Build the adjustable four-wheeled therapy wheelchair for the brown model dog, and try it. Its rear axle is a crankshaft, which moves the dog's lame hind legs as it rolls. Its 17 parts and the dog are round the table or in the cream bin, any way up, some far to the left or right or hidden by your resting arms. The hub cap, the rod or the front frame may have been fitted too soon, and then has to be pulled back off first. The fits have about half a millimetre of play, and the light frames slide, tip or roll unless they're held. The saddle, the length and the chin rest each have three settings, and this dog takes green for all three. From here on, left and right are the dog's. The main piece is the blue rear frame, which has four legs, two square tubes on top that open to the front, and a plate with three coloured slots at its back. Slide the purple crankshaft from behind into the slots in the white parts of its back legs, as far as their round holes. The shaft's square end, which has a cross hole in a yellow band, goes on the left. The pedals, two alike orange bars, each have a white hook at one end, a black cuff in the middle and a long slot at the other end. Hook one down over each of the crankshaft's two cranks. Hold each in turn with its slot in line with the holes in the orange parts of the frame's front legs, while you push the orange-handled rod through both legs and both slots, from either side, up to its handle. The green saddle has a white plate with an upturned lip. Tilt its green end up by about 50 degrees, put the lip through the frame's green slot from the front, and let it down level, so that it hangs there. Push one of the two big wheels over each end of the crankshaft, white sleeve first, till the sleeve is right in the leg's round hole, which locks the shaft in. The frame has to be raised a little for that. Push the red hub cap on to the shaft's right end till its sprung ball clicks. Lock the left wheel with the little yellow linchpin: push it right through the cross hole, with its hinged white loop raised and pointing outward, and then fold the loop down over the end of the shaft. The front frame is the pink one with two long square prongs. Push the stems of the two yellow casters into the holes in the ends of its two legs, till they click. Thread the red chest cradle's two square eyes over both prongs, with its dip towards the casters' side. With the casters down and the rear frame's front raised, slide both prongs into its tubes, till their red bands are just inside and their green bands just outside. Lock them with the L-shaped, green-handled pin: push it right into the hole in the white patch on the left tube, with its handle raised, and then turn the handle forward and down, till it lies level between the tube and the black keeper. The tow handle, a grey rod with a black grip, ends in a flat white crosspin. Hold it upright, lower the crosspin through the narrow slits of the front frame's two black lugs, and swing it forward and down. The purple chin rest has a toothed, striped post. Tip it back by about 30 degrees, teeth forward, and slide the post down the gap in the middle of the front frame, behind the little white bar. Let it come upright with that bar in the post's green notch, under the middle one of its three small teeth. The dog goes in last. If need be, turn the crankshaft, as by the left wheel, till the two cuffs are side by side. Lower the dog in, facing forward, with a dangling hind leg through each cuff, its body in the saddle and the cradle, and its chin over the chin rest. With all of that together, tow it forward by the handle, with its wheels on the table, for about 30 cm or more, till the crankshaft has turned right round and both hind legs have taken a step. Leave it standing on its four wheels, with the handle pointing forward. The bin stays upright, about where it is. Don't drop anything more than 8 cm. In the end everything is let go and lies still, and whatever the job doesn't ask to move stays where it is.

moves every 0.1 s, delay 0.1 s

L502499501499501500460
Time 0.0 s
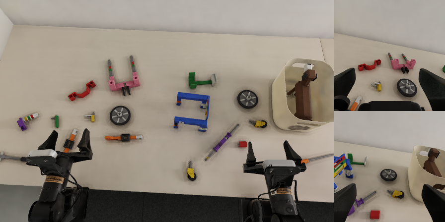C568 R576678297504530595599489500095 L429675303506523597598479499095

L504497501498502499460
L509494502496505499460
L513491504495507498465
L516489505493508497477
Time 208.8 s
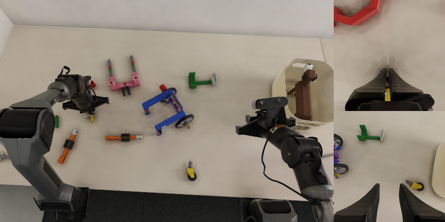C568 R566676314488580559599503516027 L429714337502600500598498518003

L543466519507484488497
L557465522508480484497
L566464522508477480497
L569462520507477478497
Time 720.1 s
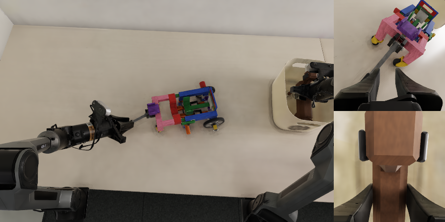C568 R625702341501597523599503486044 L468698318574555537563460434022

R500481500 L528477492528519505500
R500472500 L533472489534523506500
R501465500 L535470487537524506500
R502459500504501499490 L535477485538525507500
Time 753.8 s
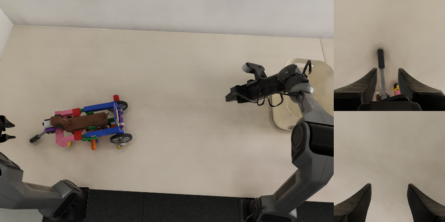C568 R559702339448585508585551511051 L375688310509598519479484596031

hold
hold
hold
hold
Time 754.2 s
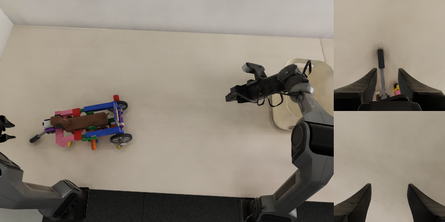C568 R559702339448585508585551511051 L375688310509598519479484596031

done
